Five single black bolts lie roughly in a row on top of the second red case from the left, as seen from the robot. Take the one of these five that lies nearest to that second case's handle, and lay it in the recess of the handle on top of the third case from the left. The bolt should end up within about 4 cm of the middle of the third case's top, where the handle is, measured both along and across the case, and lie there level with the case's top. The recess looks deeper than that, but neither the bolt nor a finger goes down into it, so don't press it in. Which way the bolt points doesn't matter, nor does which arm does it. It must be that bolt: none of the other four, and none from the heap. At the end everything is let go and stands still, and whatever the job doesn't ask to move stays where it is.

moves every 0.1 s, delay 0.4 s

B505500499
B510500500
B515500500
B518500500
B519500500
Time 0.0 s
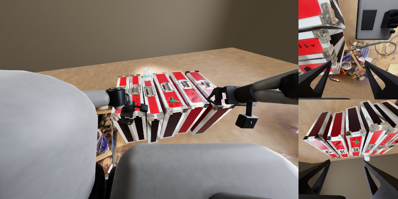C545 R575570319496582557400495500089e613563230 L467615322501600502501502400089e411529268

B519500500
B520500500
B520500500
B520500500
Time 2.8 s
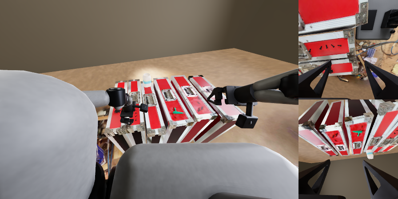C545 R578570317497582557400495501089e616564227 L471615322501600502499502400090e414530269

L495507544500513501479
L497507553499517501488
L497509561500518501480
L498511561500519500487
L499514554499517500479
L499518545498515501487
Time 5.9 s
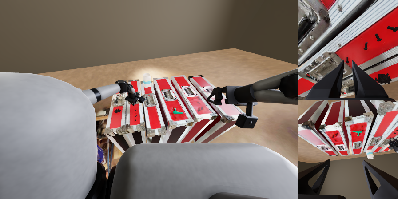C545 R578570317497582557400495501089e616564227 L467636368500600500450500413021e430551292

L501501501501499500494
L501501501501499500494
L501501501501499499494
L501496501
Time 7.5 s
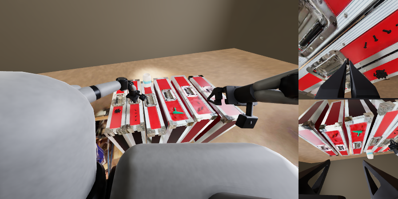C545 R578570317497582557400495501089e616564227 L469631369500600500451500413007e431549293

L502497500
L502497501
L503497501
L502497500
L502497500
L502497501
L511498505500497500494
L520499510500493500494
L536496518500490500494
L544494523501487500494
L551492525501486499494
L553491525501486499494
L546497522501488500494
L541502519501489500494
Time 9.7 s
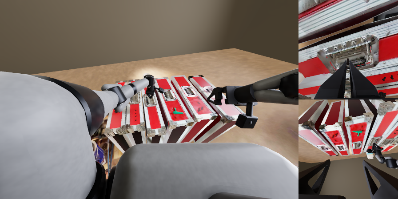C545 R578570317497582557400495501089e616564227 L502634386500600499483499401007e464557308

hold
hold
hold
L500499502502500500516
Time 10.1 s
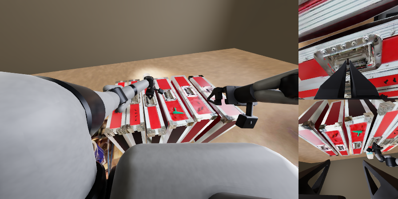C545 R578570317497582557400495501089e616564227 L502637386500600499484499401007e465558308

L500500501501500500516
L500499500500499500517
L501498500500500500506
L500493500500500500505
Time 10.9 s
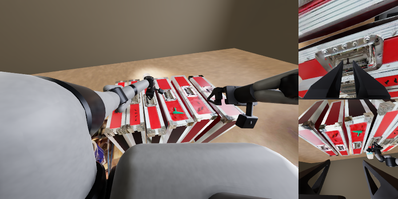C545 R578570317497582557400495501089e616564227 L502637386500600500483500401026e465558307

L498466484
L497477482e480480496
L496482484e485481497
L497487494
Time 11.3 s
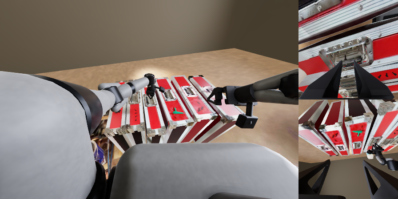C545 R578570317497582557400495501089e616564227 L504629383501600500483500401031e460556307

L499492500
L499498500
hold
hold
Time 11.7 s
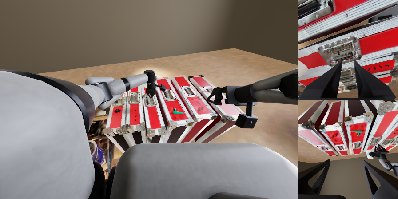C545 R578570317497582557400495501089e616564227 L504621377500600499483499402033e453550306

hold
hold
hold
hold
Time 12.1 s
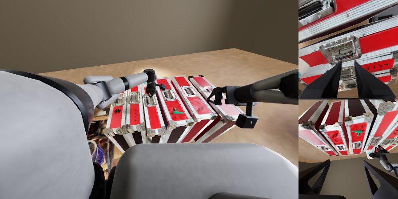C545 R578570317497582557400495501089e616564227 L503619377500600499483499401033e453549305

hold
hold
hold
hold
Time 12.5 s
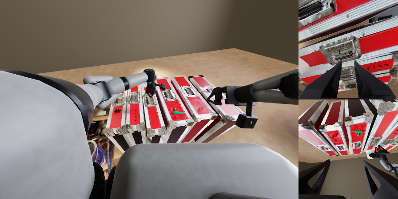C545 R578570317497582557400495501089e616564227 L503619377501600499483499401033e453549305

hold
hold
hold
hold
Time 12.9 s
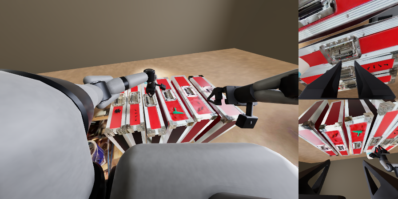C545 R578570317497582557400495501089e616564227 L503619377500600499483499401033e453549305

hold
hold
hold
hold
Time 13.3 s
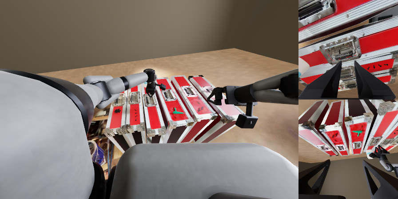C545 R578570317497582557400495501089e616564227 L503619377500600499483499401033e453549305

done
